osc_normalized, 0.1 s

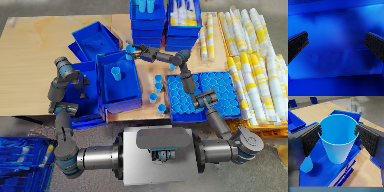R 651 115 453, 56 72 -40, 79 -61 1, 57. L 419 410 333, 3 1 -100, -100 0 -3, 93. Camera 1 55 1271, 36 -2 -93, -5 -100 0

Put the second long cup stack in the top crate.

[-0.012, 0.117, -0.064, -0.002, -0.009, 0.049, 0.24, 0.000, 0.000, 0.000, 0.000, 0.000, 0.000, -0.98]
